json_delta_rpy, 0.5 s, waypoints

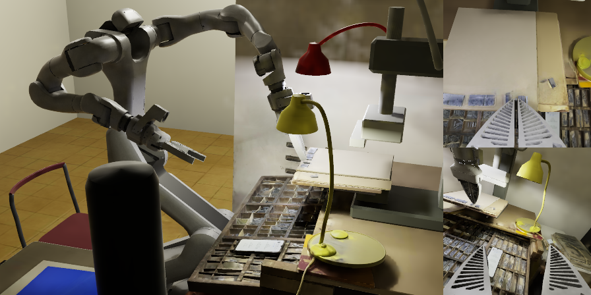R 364 -265 319, 93 -1 -36, 11 -95 31, 119. L 649 -20 275, 39 -2 -92, 3 -100 3, 2. Camera 949 -1676 914, -32 88 -34, 94 34 0

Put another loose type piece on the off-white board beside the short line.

{"left": {"position": {"x": -0.4, "y": 0.5, "z": -5.8}, "rotation": {"roll": 0.0, "pitch": -0.6, "yaw": 0.0}, "grip": 0.15}}
